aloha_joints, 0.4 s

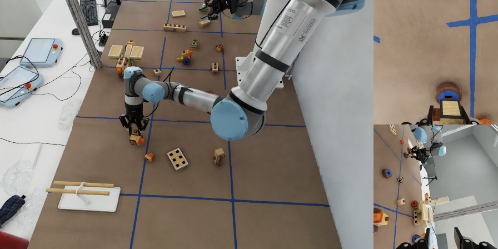R joints 0 -82 107 5 31 -64, 353 -159 278, 85 51 -14, 26 -15 95, 45. L joints -55 -121 -71 -98 -107 58, 658 518 57, 6 37 -93, -99 16 -1, 43. Camera 385 1124 1007, 2 -57 -82, -100 -4 0
[-0.960, -2.108, -1.240, -1.710, -1.871, 1.010, 0.49, -0.006, -1.431, 1.871, 0.087, 0.548, -1.114, 0.51]

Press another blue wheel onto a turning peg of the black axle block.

[-0.957, -2.107, -1.232, -1.719, -1.870, 1.018, 0.04, -0.006, -1.431, 1.871, 0.087, 0.548, -1.114, 0.52]
